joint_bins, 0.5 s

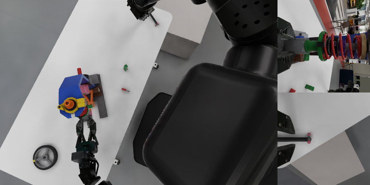R joints -52 -54 91 -53 -123 27 -54, 346 -605 33, -9 -55 -83, -53 -68 51, 24. L joints 3 38 -31 -86 21 -15 -29, 402 88 135, 52 -80 -30, -84 -54 -2, 26. Camera 161 16 958, 7 -16 -98, -93 -38 0

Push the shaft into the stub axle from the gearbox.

129 138 131 149 132 131 140 66 128 128 128 128 128 128 128 0
